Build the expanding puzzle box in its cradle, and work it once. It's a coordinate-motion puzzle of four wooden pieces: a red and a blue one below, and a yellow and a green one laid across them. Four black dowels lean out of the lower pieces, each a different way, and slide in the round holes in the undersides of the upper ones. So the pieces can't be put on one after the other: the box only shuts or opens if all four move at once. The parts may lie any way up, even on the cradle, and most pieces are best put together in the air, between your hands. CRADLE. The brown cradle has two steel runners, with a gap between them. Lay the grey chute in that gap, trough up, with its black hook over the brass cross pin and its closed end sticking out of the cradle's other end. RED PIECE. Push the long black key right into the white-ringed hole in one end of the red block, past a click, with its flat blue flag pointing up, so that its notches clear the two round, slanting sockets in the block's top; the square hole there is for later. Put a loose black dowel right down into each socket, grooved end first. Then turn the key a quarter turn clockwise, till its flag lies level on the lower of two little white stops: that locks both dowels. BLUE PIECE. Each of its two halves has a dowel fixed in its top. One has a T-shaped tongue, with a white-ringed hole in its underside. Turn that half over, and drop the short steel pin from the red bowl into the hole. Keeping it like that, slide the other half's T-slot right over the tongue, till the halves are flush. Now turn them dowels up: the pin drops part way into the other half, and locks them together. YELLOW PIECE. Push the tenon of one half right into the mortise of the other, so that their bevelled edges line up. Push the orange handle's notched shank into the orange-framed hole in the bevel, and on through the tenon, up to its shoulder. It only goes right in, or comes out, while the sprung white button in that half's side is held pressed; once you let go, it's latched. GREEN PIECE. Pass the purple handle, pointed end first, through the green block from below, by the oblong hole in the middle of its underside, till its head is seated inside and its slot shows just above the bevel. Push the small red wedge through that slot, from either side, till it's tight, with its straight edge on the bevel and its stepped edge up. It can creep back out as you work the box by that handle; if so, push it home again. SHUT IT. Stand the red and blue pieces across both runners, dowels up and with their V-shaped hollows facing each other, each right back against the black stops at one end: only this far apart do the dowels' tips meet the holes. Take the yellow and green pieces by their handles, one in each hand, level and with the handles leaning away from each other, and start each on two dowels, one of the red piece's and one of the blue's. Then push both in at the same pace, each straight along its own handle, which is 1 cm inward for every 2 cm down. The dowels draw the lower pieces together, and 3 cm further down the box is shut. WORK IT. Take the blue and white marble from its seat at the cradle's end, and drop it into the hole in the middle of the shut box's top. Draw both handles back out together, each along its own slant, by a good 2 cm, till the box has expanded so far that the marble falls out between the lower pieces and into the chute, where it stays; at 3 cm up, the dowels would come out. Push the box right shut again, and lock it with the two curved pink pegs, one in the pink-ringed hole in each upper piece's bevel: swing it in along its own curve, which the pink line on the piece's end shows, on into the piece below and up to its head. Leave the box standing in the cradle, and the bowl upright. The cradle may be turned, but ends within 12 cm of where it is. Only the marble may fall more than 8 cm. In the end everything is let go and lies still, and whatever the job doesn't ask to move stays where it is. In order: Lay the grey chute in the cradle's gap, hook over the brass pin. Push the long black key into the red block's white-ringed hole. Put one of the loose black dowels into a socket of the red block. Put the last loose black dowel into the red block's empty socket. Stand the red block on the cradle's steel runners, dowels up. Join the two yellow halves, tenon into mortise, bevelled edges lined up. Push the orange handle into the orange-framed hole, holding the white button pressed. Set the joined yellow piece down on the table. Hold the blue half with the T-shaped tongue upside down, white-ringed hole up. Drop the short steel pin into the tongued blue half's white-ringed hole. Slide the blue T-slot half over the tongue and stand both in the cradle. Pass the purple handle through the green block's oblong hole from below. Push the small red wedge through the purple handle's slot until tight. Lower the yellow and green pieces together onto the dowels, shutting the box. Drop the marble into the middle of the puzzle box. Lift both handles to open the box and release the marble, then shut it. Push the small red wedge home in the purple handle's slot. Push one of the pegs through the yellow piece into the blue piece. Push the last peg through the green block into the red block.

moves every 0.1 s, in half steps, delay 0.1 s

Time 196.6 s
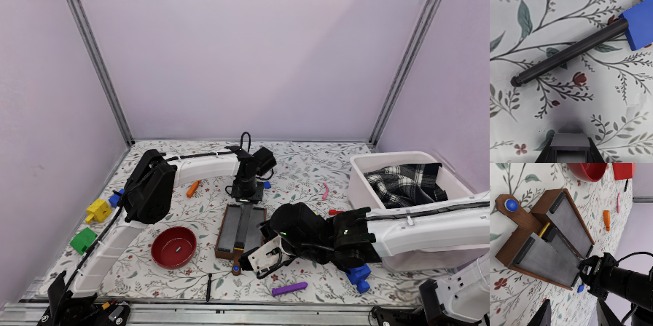C540 R508632333449565557455424547042 L501660383507595530599497485029

L500498504508500498490
L500500504511500499490
L500500504511500499490
L499496507512500498490
L498496508511500499490
L497496506508500498490
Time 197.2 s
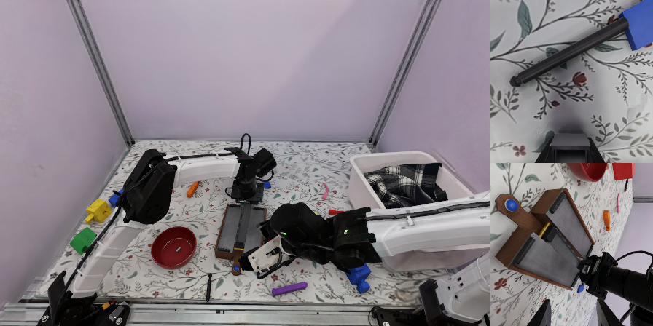C540 R508632333449565557455424547042 L501660383507595532599497485029

L498496505508500498490
L500496504506500499490
L500496504506500499490
L500496504505500497490
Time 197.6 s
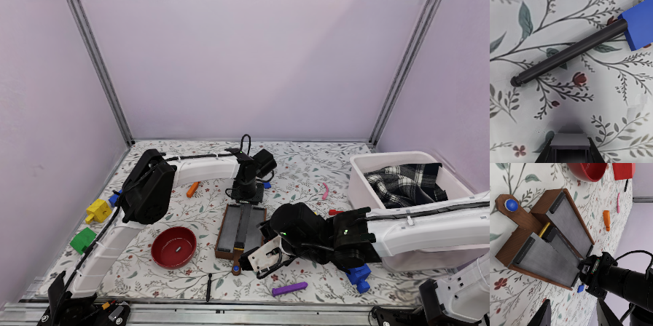C540 R508632333449565557455424547042 L501660383507594533599498485029

L498496505505500497490
L498496505
L500496504506500499490
L500496504506500499490
L499496503506500499490
L498494501508500498490
L498494501508500498490
L497494499508500498490
L496494500508500498490
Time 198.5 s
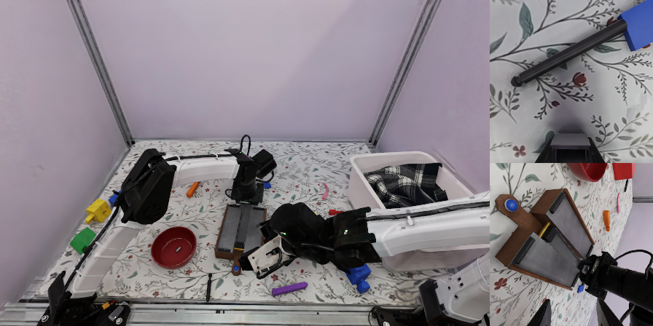C540 R508632333449565557455424547042 L501660383507594534599498485029

L495494498506500499490
L495494498506500499490
L495494496
L495494496506500499490
